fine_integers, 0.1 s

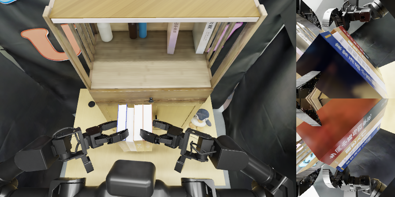R 273 -38 689, 40 88 -27, -53 46 71, 105. L 273 38 687, 40 -88 -26, 53 46 -72, 105. Camera 61 -46 1408, 43 -1 -90, 0 -100 1
27319,-3818,68907,-3265,20511,13226,10520,27290,3772,68709,3118,20516,-13223,10520

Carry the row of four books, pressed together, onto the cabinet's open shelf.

26855,-3813,75331,-3365,20126,13481,10520,26898,3174,75398,3149,20092,-13435,10520
